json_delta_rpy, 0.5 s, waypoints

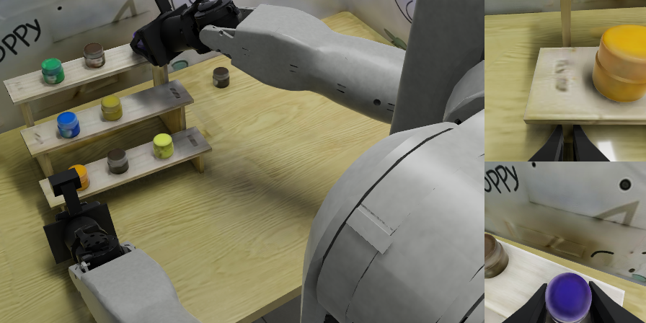R 789 -82 197, 84 18 -51, 21 -98 1, 34. L 673 167 22, 89 -17 -42, -19 -98 0, 8. Base. Camera -100 436 909, 54 -45 -71, -64 -77 0

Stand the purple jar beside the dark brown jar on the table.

{"right": {"position": {"x": -3.0, "y": -0.1, "z": 29.2}, "rotation": {"roll": 0.1, "pitch": -0.3, "yaw": -0.1}, "grip": 0.00}, "left": {"position": {"x": 0.0, "y": 0.2, "z": 0.0}, "rotation": {"roll": 0.1, "pitch": 0.0, "yaw": 0.0}, "grip": 0.00}}
